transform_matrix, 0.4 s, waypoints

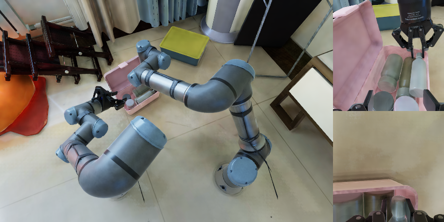R 537 90 81, -17 -12 -98, -79 -58 21, 29. L 439 273 163, 65 -54 -53, -64 -77 0, 70. Camera -150 27 1075, 47 -1 -88, -3 -100 -1
right matrix: 0.588 -0.790 -0.174 0.537 -0.809 -0.576 -0.118 0.090 -0.007 0.211 -0.978 0.081; gripper: 0.029
left matrix: 0.404 -0.641 0.653 0.439 -0.341 -0.768 -0.543 0.273 0.849 -0.003 -0.528 0.163; gripper: 0.070

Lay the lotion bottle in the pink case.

right matrix: 0.587 -0.791 -0.175 0.537 -0.810 -0.575 -0.119 0.080 -0.006 0.211 -0.977 0.110; gripper: 0.028
left matrix: 0.403 -0.641 0.653 0.439 -0.341 -0.768 -0.542 0.232 0.849 -0.004 -0.528 0.157; gripper: 0.069
